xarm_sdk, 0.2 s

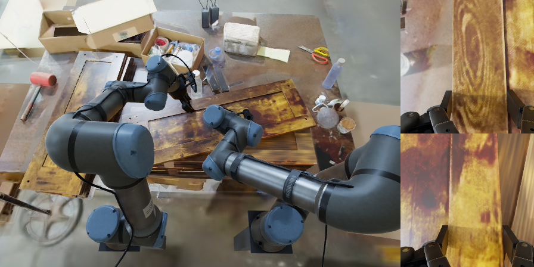R 375 -198 218, 19 -44 -88, -96 -25 -9, 62. L 537 29 215, 4 -38 -92, -96 -26 7, 62. Camera -103 -38 1174, 46 2 -89, 1 -100 -2
right.set_servo_cartesian([374.6, -198.5, 218.3, -174.3, -28.0, -77.9])
right.set_gripper_position(605)
left.set_servo_cartesian([537.2, 28.9, 215.4, 175.9, -22.1, -73.3])
left.set_gripper_position(602)

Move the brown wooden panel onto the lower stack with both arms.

right.set_servo_cartesian([381.3, -183.9, 222.3, -174.1, -28.0, -78.1])
right.set_gripper_position(215)
left.set_servo_cartesian([545.1, 43.1, 222.2, 176.1, -22.2, -73.4])
left.set_gripper_position(207)
